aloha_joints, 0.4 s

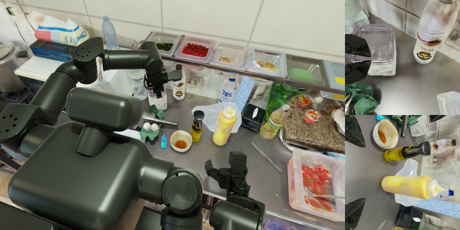R joints 58 -10 -48 -159 -32 45 30, 269 -333 190, 78 23 -58, 27 -96 -1, 95. L joints -100 8 -105 -66 97 73 22, 583 71 156, 40 14 -90, -74 -53 -41, 8. Camera -148 -243 959, 59 19 -78, 30 -95 0
[-1.742, 0.139, -1.830, -1.152, 1.701, 1.281, 0.384, 0.09, 1.019, -0.169, -0.843, -2.780, -0.551, 0.788, 0.532, 1.00]

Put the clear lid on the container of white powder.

[-1.740, 0.140, -1.828, -1.156, 1.703, 1.280, 0.387, 0.00, 1.019, -0.169, -0.843, -2.780, -0.551, 0.788, 0.532, 1.00]
